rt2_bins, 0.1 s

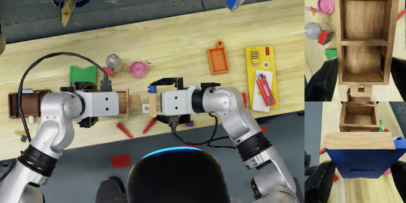R 257 8 116, 19 82 -54, 97 -7 23, 66. L 266 145 109, 18 -28 -94, -98 7 -20, 62. Camera 103 32 1029, 17 -2 -99, -11 -99 0

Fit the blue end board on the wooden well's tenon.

0 128 129 129 129 129 127 176 128 126 128 128 127 128 190
